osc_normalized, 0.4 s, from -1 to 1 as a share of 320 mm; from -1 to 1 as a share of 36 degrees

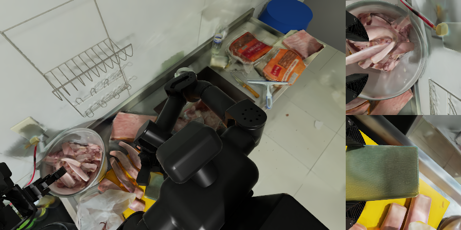R 152 87 83, -36 19 -92, 75 64 -16, 82. L 404 364 303, 45 -36 -82, -27 -93 26, 56. Camera 7 115 1033, 33 -31 -89, -69 -72 0

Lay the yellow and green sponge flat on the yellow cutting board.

[0.025, 0.003, -0.012, -0.143, -0.161, 0.131, 0.22, 0.000, 0.000, 0.000, 0.000, 0.000, 0.000, -0.09]
